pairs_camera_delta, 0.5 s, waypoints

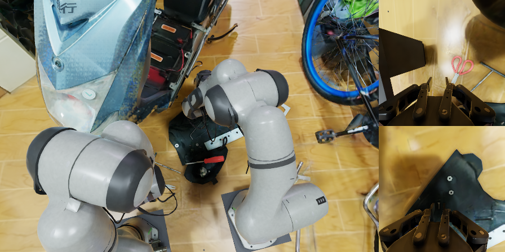R 66 -98 1269, 1 31 95, 98 19 -7, 26. L -156 309 1036, 5 60 80, -14 -79 60, 40. Camera 1212, 0 -31 -95

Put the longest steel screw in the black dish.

R: position x=+0 y=+4 z=+16 rotation rx=-0.4 ry=-0.4 rz=+0.1 grip=+1 | L: rotation rx=+0.0 ry=+0.0 rz=+0.1 grip=+1
